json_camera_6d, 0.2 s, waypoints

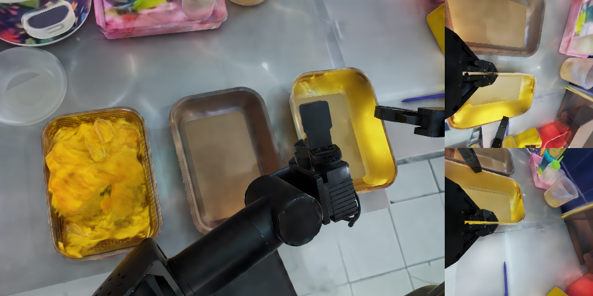R 369 -84 883, -47 -22 85, 88 -6 47, 5. L 181 -5 831, 3 -27 96, 97 -21 -9, 5. Camera 861, 17 -23 -96
{"right": {"position": [0.369, -0.084, 0.883], "rotation": [0.051, -0.974, -0.223, 0.881, -0.062, 0.469], "gripper": 0.005}, "left": {"position": [0.181, -0.005, 0.831], "rotation": [-0.228, -0.940, -0.254, 0.973, -0.212, -0.088], "gripper": 0.005}}

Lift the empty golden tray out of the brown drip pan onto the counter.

{"right": {"position": [0.367, -0.082, 0.888], "rotation": [0.052, -0.974, -0.219, 0.879, -0.059, 0.473], "gripper": 0.000}, "left": {"position": [0.179, -0.006, 0.836], "rotation": [-0.217, -0.943, -0.254, 0.976, -0.200, -0.089], "gripper": 0.000}}
